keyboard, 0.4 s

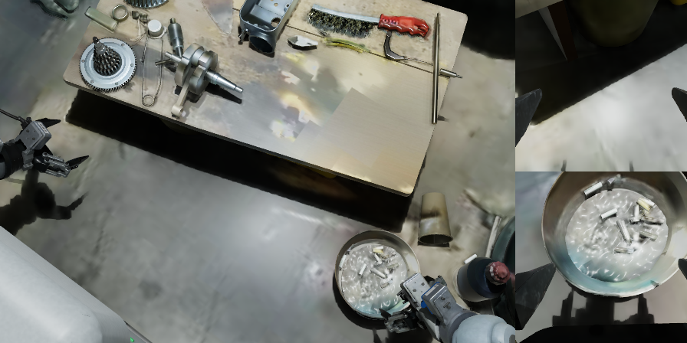R 292 1347 114, -27 90 35, 79 0 62, 101. L -387 1287 433, 57 67 48, 64 0 -77, 101. Camera 1476, 0 96 27, 100 0 0

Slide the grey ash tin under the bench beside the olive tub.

R> d15 f7 s9 k1 q2 L> a11 r3 e1
